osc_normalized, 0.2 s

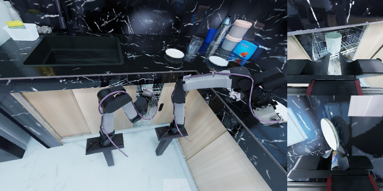R -114 -531 44, -30 -78 -55, 20 51 -84, 14. L 249 -79 -187, 91 -38 16, -39 -92 -1, 33. Camera -331 150 416, 65 -24 -72, -22 -97 11

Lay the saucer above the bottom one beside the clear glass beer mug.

[-0.005, -0.008, -0.007, 0.000, 0.000, 0.000, 0.65, 0.000, 0.000, 0.000, 0.000, 0.000, 0.000, 0.21]
